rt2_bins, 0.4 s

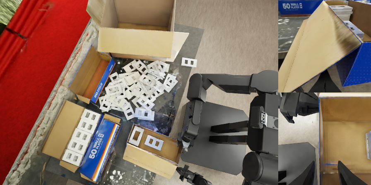R 284 187 84, 5 57 -82, 99 -10 -1, 36. L 298 327 22, 94 -22 -25, -23 -97 0, 0. Camera 554 203 1263, 7 -25 -97, -97 -25 -1

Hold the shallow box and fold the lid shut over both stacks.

0 129 128 128 128 128 128 165 129 127 128 128 128 128 255
